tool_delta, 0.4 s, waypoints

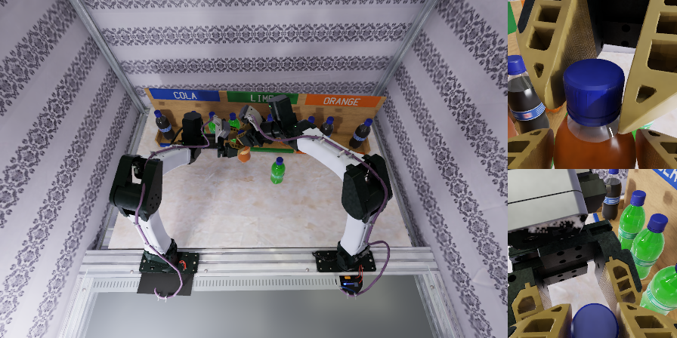R -55 628 499, -87 44 22, 25 1 97, 29. L -56 668 496, 98 16 10, 11 -3 -99, 54. Camera 848, -1 87 49, 100 1 0

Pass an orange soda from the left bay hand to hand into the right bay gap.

R516500496499505496471 L489500501501498495527
